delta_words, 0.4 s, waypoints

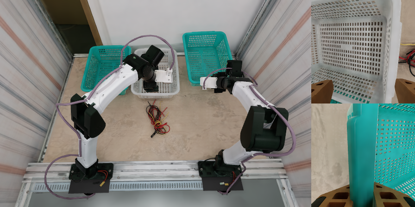R 301 720 544, -17 76 63, -4 -65 76, 11. L -10 655 499, 22 89 40, 3 40 -92, 65. Camera 851, 0 87 49, 100 1 0

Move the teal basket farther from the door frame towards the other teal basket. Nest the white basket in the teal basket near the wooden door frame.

R right 0 tipaway 0 close 11 L left 12 down 8 near 18 tipnear 9 cw 2 tipleft 2 open 1
